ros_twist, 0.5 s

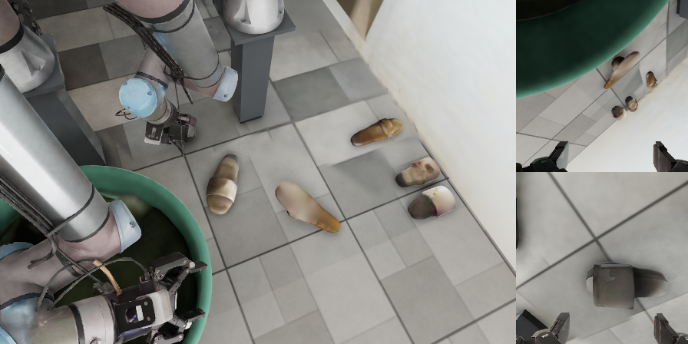R -41 -17 127, 36 -25 -90, 56 83 -1, 87. L -571 53 353, 2 -83 -55, 74 -36 57, 87. Camera -667 33 1003, 38 -23 -90, -38 -92 7

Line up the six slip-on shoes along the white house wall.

right_twist: {linear: {x: -0.001, y: -0.001, z: 0.000}, angular: {x: 0.00, y: 0.00, z: 0.00}}
right_gripper: {position: 0.087}
left_twist: {linear: {x: 0.000, y: 0.000, z: 0.000}, angular: {x: 0.00, y: 0.00, z: 0.00}}
left_gripper: {position: 0.088}
